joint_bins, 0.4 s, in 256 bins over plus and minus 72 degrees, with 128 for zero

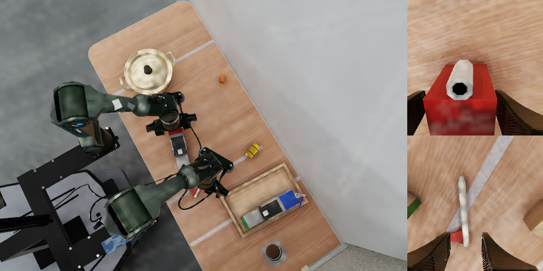R joints 3 96 -50 -9 61 -21, 231 -161 48, -19 -12 -98, 50 -87 1, 30. L joints -18 94 -47 -6 48 -88, 241 61 41, -3 -6 -100, 96 -26 -1, 68. Camera 213 -201 1102, 10 18 -98, 87 -49 0

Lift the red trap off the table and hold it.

128 128 128 128 128 128 79 128 128 128 128 127 128 177
